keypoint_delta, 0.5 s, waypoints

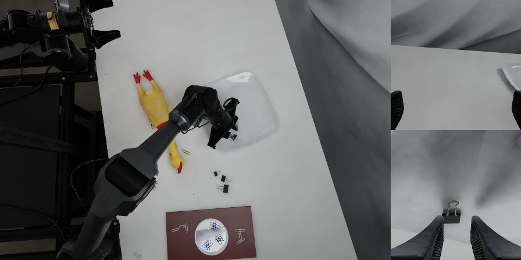R 117 721 136, 47 85 -23, 48 -3 88, 25. L -233 561 429, 95 18 26, 27 -5 -96, 100. Camera 757, 0 98 19, 100 0 0

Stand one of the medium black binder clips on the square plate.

R498515499496497491498501500 L500500500
